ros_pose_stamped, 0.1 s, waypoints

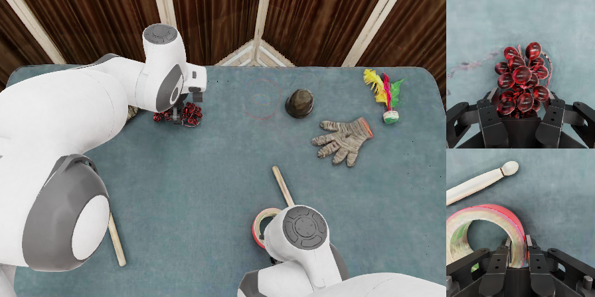R 300 -144 32, 0 0 -100, -100 -1 0, 16. L 668 142 29, 0 0 -100, -100 -9 0, 57. Camera 218 -18 852, 38 2 -92, 8 -100 1
right_pose: {position: {x: 0.3002, y: -0.1443, z: 0.0323}, orientation: {x: 0.711, y: -0.703, z: 0.003, w: 0.000}}
right_gripper: {position: 0.0156}
left_pose: {position: {x: 0.6679, y: 0.1424, z: 0.0288}, orientation: {x: -0.737, y: 0.676, z: 0.002, w: 0.000}}
left_gripper: {position: 0.0571}

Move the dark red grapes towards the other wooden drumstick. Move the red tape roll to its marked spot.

right_pose: {position: {x: 0.3006, y: -0.1431, z: 0.0737}, orientation: {x: 0.715, y: -0.699, z: 0.003, w: 0.002}}
right_gripper: {position: 0.0000}
left_pose: {position: {x: 0.6681, y: 0.1417, z: 0.0675}, orientation: {x: -0.738, y: 0.675, z: 0.002, w: 0.000}}
left_gripper: {position: 0.0173}
